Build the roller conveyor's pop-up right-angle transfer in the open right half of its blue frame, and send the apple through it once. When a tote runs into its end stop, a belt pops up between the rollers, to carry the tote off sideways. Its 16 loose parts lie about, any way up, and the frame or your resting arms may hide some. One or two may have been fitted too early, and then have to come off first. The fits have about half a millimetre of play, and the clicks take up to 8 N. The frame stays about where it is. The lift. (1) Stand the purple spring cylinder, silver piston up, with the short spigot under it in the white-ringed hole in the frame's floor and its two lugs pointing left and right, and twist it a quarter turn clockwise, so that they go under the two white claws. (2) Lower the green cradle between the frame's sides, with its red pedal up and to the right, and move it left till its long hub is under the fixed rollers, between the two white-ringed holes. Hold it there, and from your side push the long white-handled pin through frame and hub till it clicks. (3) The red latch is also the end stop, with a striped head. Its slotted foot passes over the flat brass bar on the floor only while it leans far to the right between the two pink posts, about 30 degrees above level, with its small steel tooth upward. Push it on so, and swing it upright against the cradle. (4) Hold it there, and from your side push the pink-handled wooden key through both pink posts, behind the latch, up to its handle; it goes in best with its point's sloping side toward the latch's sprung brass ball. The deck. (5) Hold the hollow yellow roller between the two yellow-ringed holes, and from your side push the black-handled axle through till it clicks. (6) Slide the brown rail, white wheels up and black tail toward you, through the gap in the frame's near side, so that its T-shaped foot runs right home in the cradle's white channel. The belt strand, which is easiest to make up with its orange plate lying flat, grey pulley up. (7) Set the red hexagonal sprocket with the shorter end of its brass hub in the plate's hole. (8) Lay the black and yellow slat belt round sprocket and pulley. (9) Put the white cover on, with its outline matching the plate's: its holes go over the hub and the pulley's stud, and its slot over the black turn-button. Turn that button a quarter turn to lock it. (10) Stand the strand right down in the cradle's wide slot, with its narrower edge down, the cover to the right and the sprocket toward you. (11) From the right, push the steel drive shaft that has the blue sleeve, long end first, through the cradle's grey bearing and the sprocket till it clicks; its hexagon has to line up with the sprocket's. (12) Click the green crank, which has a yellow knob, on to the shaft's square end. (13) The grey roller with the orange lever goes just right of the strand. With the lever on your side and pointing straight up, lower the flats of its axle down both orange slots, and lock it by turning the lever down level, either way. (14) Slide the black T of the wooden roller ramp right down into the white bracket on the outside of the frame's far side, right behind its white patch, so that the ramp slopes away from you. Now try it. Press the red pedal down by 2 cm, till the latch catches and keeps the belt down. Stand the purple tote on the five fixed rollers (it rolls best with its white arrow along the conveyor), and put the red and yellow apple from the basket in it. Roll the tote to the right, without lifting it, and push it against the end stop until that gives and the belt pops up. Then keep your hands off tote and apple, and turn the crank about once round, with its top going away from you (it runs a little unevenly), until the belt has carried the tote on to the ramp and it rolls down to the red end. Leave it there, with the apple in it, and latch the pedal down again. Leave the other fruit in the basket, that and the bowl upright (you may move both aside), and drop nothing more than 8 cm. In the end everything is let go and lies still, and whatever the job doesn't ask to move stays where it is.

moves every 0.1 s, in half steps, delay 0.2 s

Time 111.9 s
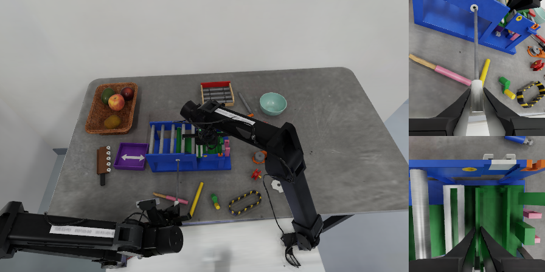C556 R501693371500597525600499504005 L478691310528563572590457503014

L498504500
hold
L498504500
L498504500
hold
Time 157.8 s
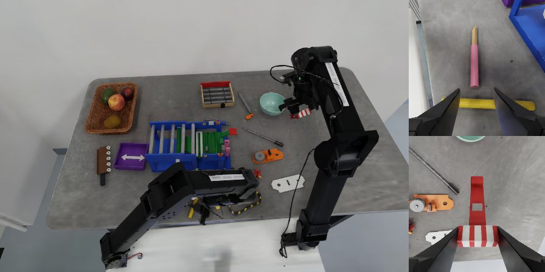C556 R584658379522597510592476530047 L487706320432571518526500597040

R467508490491458519490
R465508490491458519490
R465510490493458519490
R465512490493456519490
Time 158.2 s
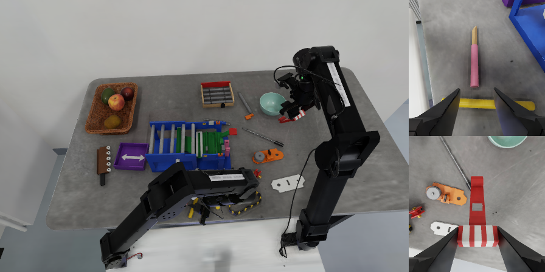C556 R579658377508599508584489553047 L487706320432571518526500597040

R465512492494456519490
R465512494496458522490
R463514493498458522490
R462512495500458522490
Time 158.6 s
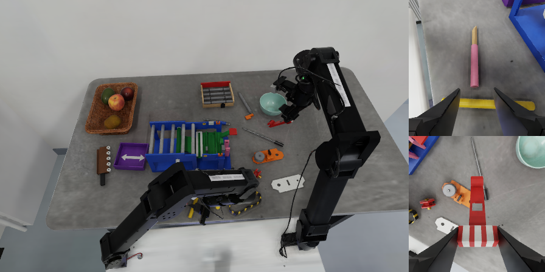C556 R574660376496600505568500573047 L487706320432571518526500597040

R462510495502458523490
R462510495502458525490
R464510496504458525490
R464510496506458525490
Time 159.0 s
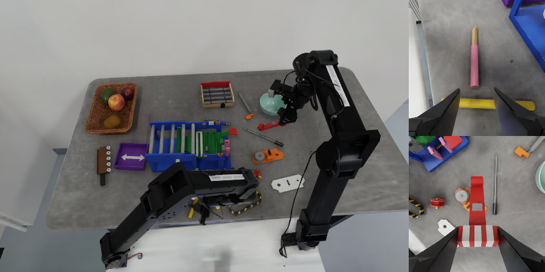C556 R568662375482598502548507588047 L487706320432571518526500597040

R464512496508458526490
R464510496508460526490
R466510496510460526490
R468512496511460528490
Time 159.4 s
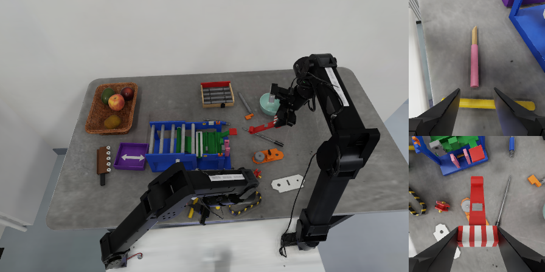C556 R563664375468595500524508597047 L487706320432571518526500597040

R484534497511466526490
R500554498510472522490
R498568500508482514490
R486570499504490509490
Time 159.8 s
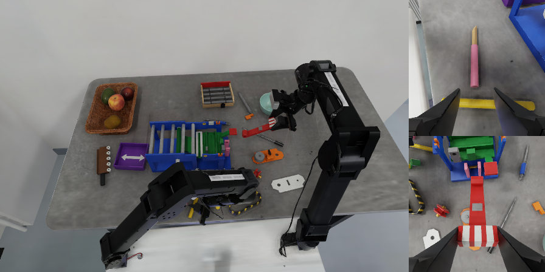C556 R560669375456590497502504600047 L487706320432571518526500597040

R480558500503496507490
R472546499501498506490
R466536498501500506490
R464530496499500506490
